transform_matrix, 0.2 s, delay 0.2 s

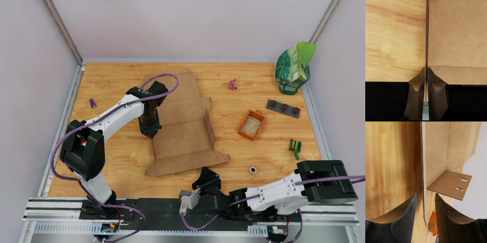R 129 -56 66, 74 51 -45, 48 9 88, 29. L 272 153 92, 15 7 -99, 21 -98 -4, 2. Camera -162 10 956, 50 2 -87, 1 -100 -1
right matrix: -0.482 0.476 0.736 0.129 0.859 0.088 0.505 -0.056 0.176 0.875 -0.451 0.066; gripper: 0.029
left matrix: 0.966 0.211 0.153 0.272 0.201 -0.977 0.073 0.153 0.165 -0.040 -0.986 0.092; gripper: 0.002

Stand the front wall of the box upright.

right matrix: -0.477 0.461 0.749 0.130 0.865 0.097 0.492 -0.061 0.154 0.882 -0.445 0.063; gripper: 0.030
left matrix: 0.965 0.211 0.153 0.272 0.202 -0.977 0.073 0.153 0.165 -0.040 -0.986 0.092; gripper: 0.000
